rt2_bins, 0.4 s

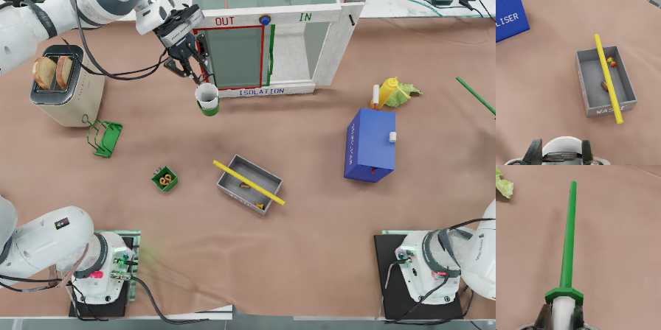R 451 -882 67, 63 37 -68, 50 -87 -1, 18. L 460 172 343, -37 -44 -82, -76 65 0, 32. Camera -50 34 1037, 33 1 -94, -1 -100 -1

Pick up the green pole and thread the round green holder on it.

0 146 157 190 127 155 152 254 128 128 128 128 128 128 255
